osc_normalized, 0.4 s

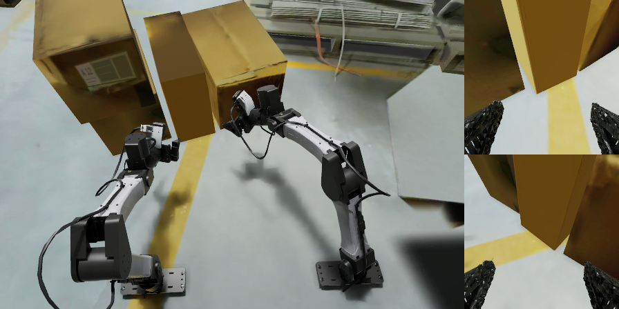R 514 38 192, 44 76 -49, 85 -53 -7, 94. L 429 277 188, 88 -22 -43, -24 -97 0, 93. Camera -140 49 940, 55 0 -83, -4 -100 -2

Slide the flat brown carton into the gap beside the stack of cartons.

done
